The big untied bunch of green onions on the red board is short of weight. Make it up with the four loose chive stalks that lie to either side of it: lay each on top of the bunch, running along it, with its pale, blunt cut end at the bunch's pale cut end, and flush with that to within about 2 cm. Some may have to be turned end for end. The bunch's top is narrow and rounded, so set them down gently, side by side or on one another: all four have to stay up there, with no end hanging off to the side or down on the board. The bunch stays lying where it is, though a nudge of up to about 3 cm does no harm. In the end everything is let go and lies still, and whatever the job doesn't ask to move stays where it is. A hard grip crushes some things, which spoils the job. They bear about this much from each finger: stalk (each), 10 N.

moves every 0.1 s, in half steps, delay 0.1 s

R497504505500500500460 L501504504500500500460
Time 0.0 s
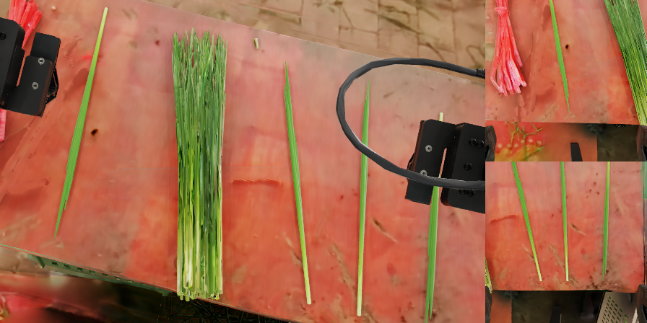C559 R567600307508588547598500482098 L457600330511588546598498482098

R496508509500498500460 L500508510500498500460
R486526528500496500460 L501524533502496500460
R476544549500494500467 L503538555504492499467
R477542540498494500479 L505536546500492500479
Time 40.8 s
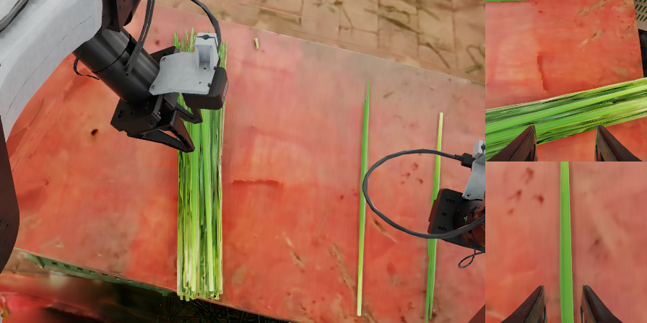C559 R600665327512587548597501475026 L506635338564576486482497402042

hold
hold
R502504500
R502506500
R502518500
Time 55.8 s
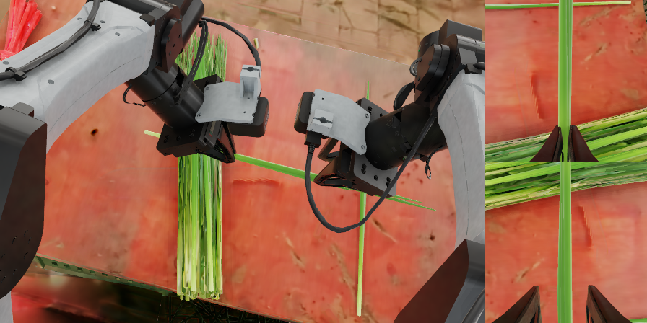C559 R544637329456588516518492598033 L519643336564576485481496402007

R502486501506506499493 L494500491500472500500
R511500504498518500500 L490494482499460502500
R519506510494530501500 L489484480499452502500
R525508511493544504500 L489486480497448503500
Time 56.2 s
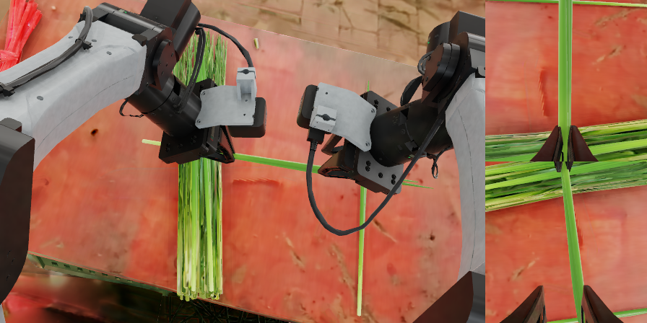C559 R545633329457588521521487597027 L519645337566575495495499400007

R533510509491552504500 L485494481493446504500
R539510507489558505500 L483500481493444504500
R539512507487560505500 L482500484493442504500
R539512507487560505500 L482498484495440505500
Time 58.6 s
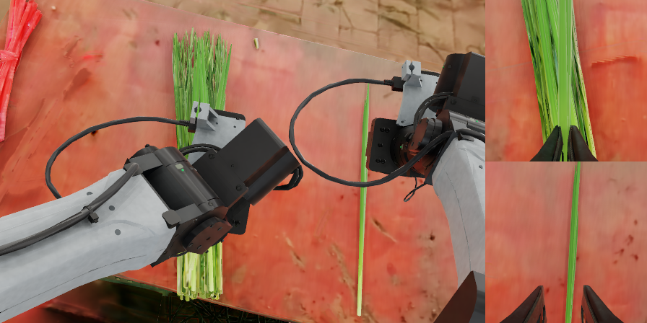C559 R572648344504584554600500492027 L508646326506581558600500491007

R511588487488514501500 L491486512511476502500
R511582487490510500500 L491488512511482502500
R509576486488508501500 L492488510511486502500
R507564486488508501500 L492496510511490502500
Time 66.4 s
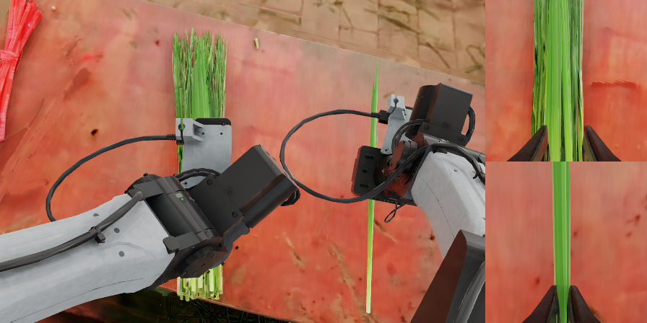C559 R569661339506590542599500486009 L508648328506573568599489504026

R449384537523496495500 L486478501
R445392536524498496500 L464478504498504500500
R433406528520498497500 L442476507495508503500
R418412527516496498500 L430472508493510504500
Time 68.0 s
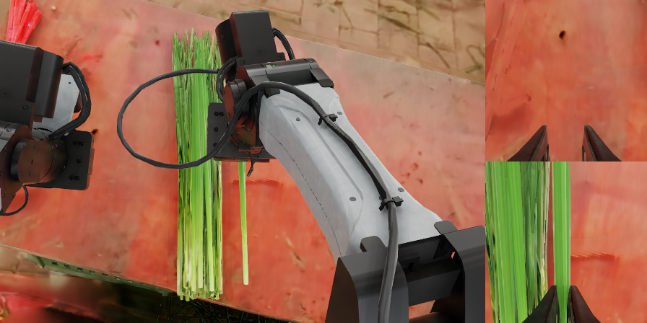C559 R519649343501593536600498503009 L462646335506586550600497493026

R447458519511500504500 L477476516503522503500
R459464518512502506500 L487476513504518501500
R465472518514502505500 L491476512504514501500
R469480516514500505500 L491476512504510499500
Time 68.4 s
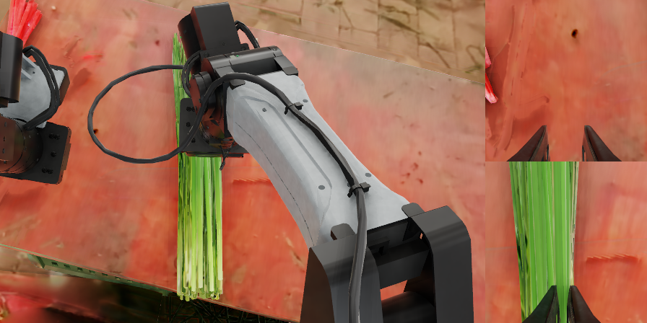C559 R512650344501594535600498503009 L457646337508587548599499486026

R475482516514500505500 L498476511504508499500
R482486512511500504500 L502478510506506499500
R487492507509500502500 L502478510506506499500
R488498503509500502500 L502478510506504499500
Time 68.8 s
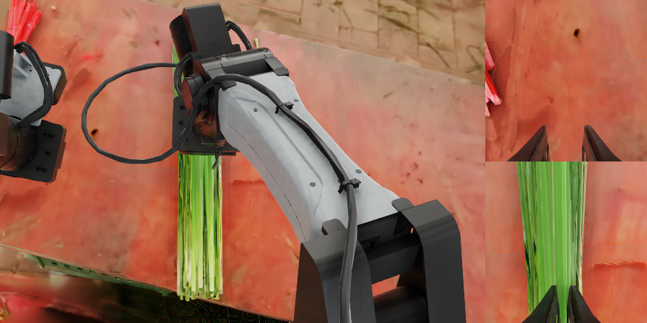C559 R510651345500593537600499503009 L456646337509588547599499484026

R488494503509498502500 L502478510505504497500
R488494501507498503500 L502482508
R486494503509498502500 L501488504
R486492503507498503500 L500494500
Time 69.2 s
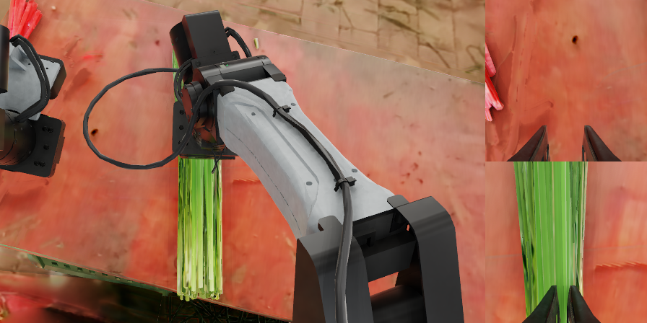C559 R510653345500593538600499503009 L457644338510587549598499482026

R488488503507498503500 L500496500
R486482503507498503500
R486480503509498502500
R486480503509498502500
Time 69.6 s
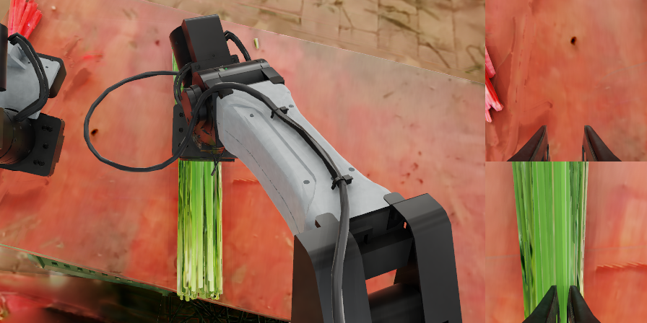C559 R510654345500593537600499503009 L457643338511586549598498482026

R486480503509498502500
R490480502507500503500
R494480501
R499480502
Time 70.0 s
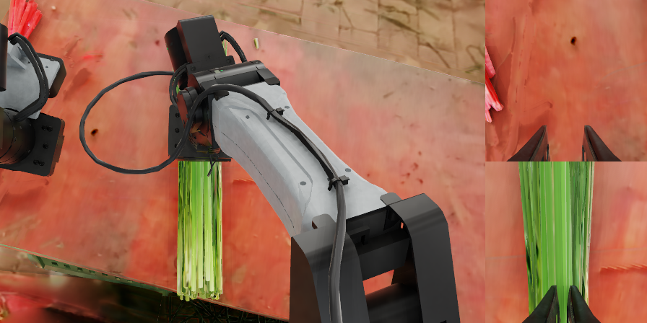C559 R509654345499592538600499504009 L457643338511586549598498482026

R499482502
R499482502
R499484502
R498488500
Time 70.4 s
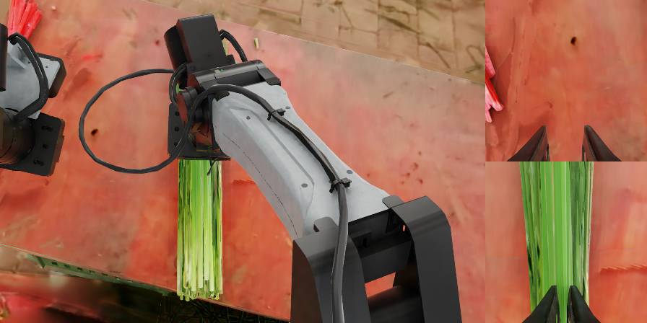C559 R509653346499592539600499504009 L457643338511586549598498482026

R500494500
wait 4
R498504500
R498508500
R498520500
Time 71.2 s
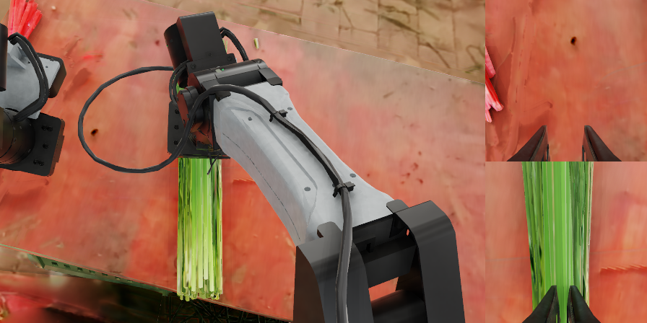C559 R509652346499591541600500504009 L457643338511586549598498482026

R497532497
R499534494
R499534494
R501532496
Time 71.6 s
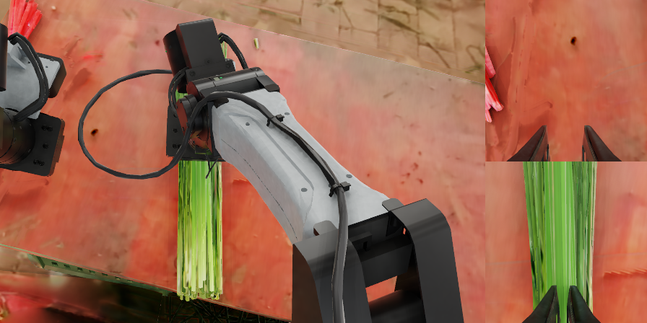C559 R508654346498591542600501504009 L457643338511586549598498482026

R501536496
R501538496495500497500
R501536496493500497500
R503536493493500497500
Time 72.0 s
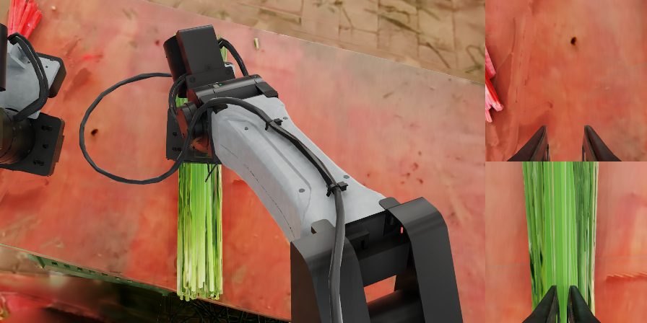C559 R508656346498590543600501504009 L457643338511586549598498482026

R501538494493500497500
R503538493493500496500
R501532494493500496500
R501530494493500497500
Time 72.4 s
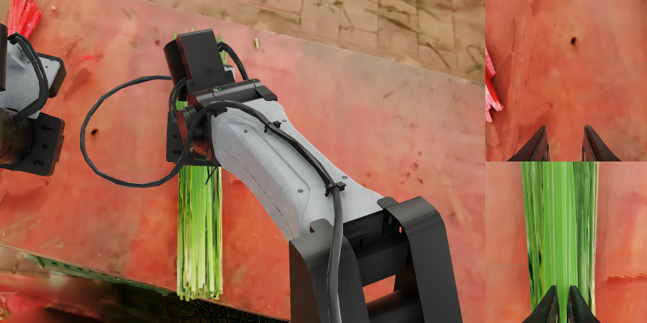C559 R508657346498590543600501504009 L457643338511586549598498482026

R501532496491500498500
R501532494491500498500
R501530496491500498500
R501528496493500497500
R501522496493500497500
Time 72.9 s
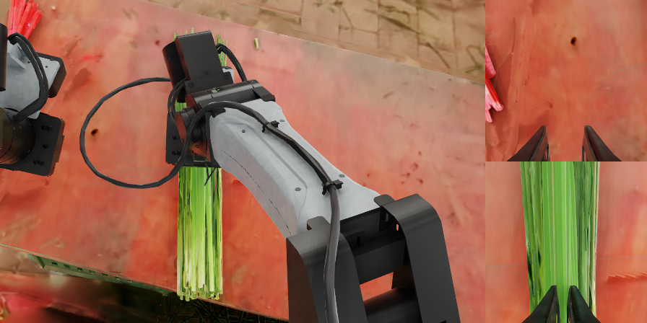C559 R508659346499591542600500504009 L457643338511586549598498482026

R501512496
R500506498
hold
hold
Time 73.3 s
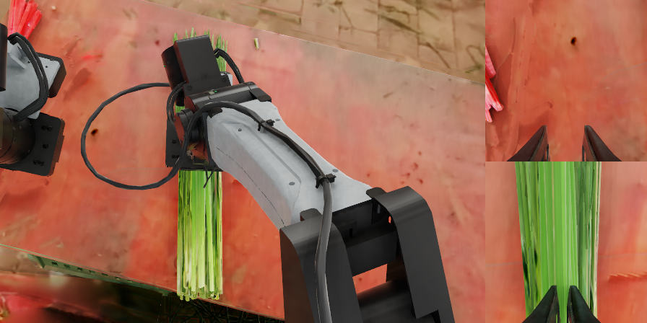C559 R508660346499592540600499503009 L457643338511586549598498482026

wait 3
R500498500500498500510
R500498500500498502510
R499498502500500502506
hold
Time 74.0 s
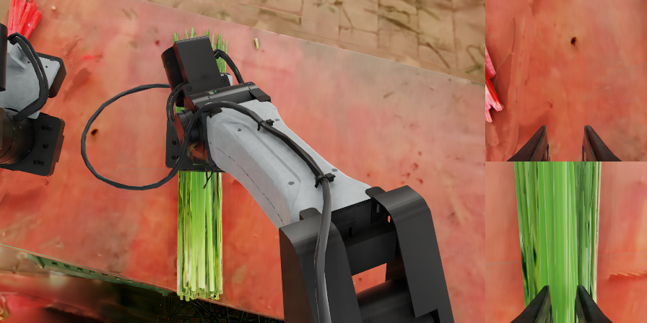C559 R508661346499592540600499503019 L457643338511586549598498482026

hold
hold
R499492502502498501500
R499484502504500501500
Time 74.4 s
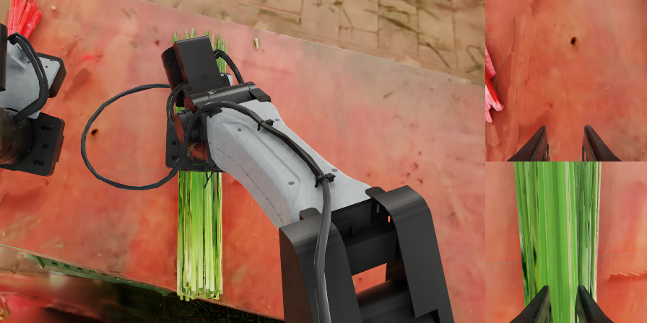C559 R508661346499592540600499503019 L457643338511586549598498482026

R499468504509500504500
R497450505514500505500
R497428507518500508500
R497408507523500509500
R505414505520500508507
R515434501514502505507
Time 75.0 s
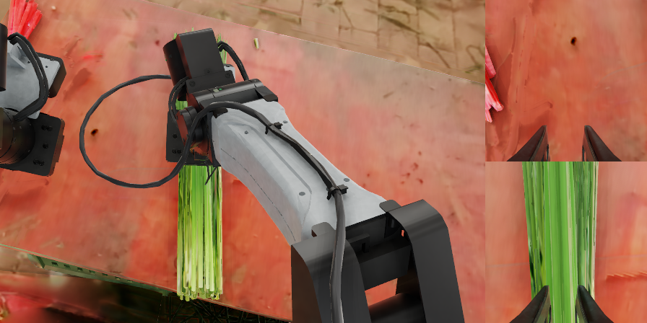C559 R508653346497589546600502503023 L457643338511586549598498482026

R544448494509506502500
R565450489509508502500
R573448489509510502500
R581458485506510501500
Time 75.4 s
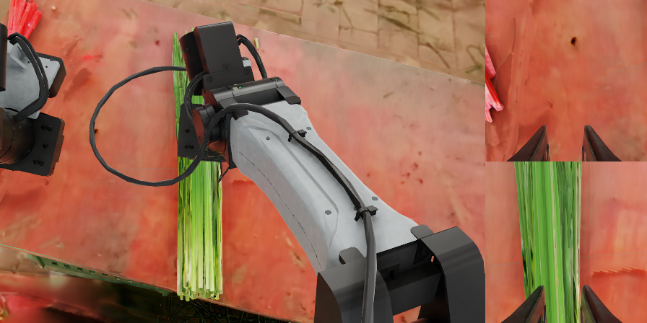C559 R515648345499588548600502499026 L457643338511586549598498482026

R582470483506510499500
R590480479503510497500
R564478483504506499500
R562476485506504499500
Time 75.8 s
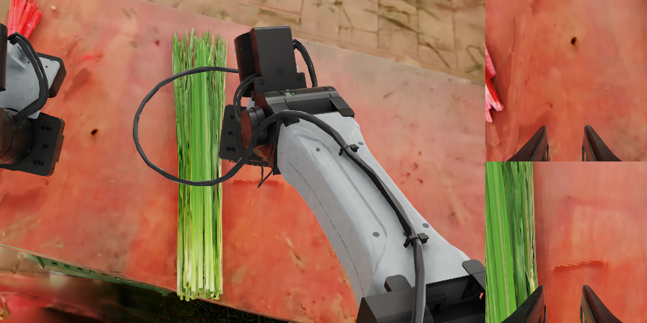C559 R527647343503588547600501492026 L457643338511586549598498482026

R570478482506506499500
R582480481506508499500
R562478485506506499500
R551478488506502499500
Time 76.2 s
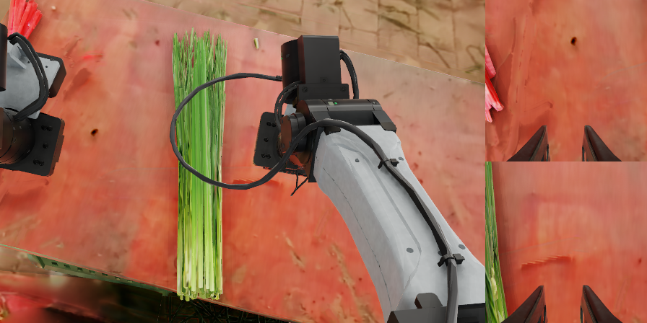C559 R538647341506588546599500486026 L457643338511586549598498482026

R543478490506502499500
R544480488506502499500
R538480489506502499500
R531480491506502499500
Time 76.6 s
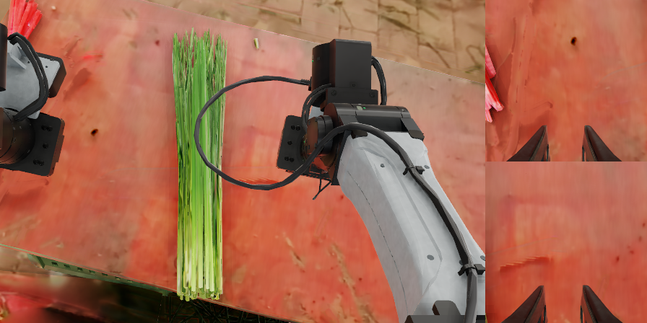C559 R545647339508588546599499483026 L457643338511586549598498482026

R527478492506500501500
R524480490506500501500
R519480492506500501500
R517480492506500501500
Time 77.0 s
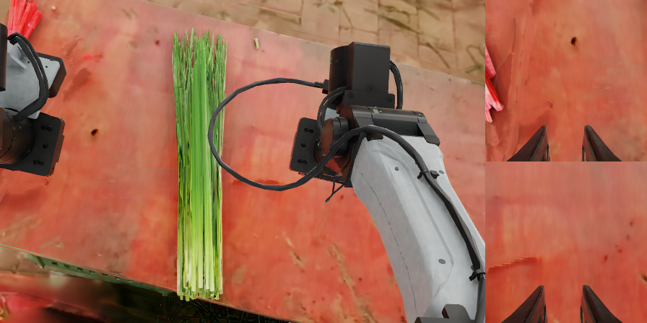C559 R549647339509588546598499482026 L457643338511586549598498482026

R519480493506500499500
R521480493508500498500
R517480492508500498500
R511478495508500500500
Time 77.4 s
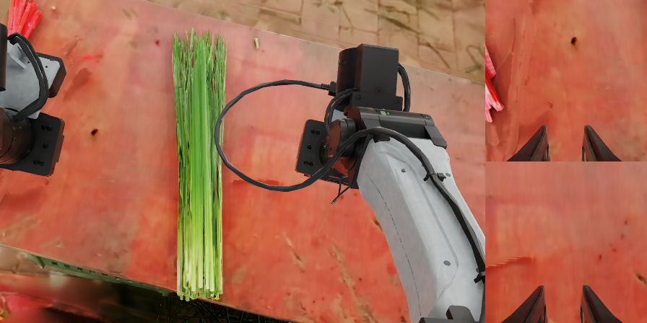C559 R551647338510589545598499481026 L457643338511586549598498482026

R508478498508500500500
R508478498508500500500
R508478498508500500500
R508478498508500500500
R506482499
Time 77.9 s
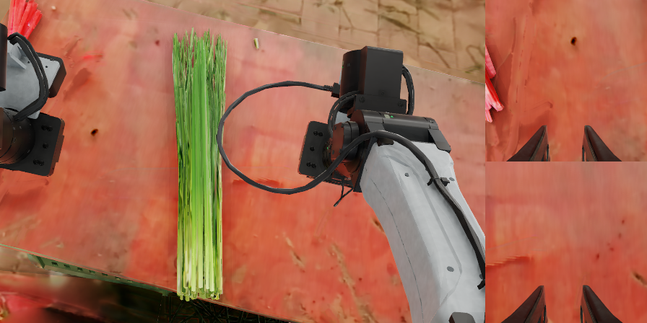C559 R551646338510588547598499481026 L457643338511586549598498482026

R502490500
hold
hold
hold
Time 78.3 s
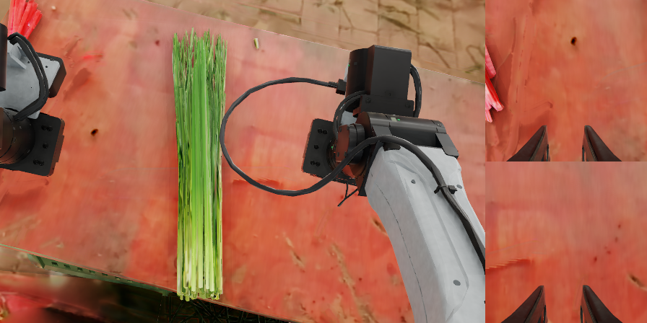C559 R552644338510587549598500481026 L457643338511586549598498482026

hold
hold
hold
hold
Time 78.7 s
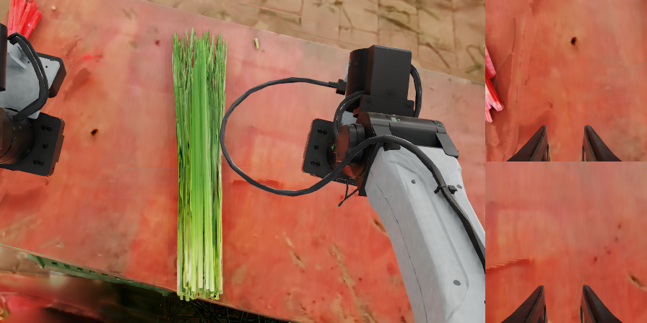C559 R552644338510587549598500481026 L457643338511586549598498482026

hold
hold
hold
hold
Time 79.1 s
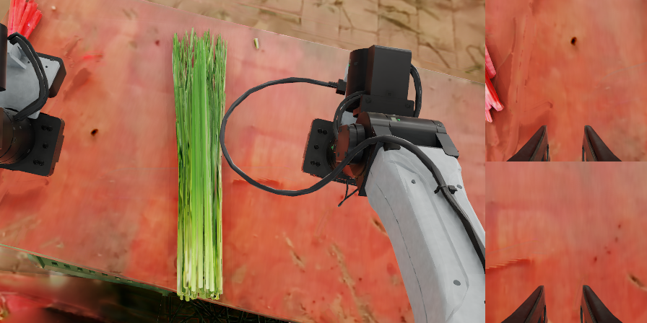C559 R552644338510587549598500481026 L457643338511586549598498482026

hold
hold
hold
hold
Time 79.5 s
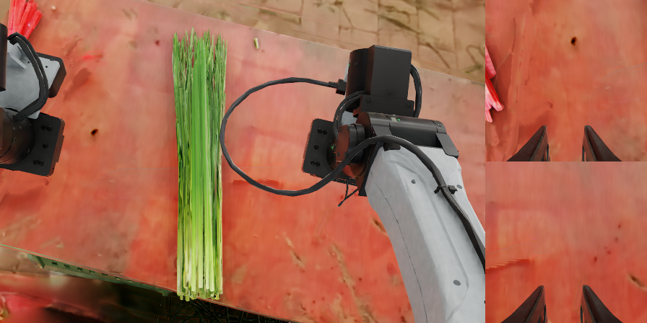C559 R552644338510587549598500481026 L457643338511586549598498482026

done
